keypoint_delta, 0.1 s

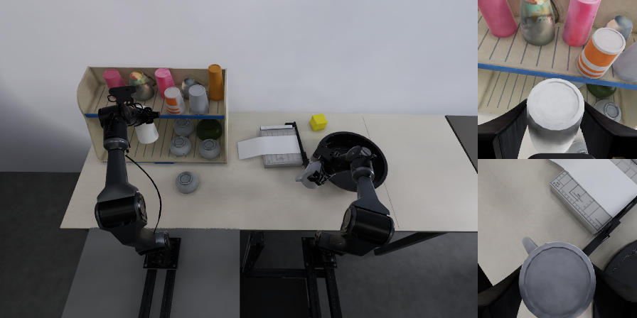R 320 842 454, -36 90 24, 59 3 80, 69. L -337 673 584, -6 74 67, 99 -1 11, 56. Camera 1017, 2 86 52, 100 -2 0

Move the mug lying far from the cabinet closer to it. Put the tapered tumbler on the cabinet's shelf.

R462511510520500521465498460 L471492516445501497528499501
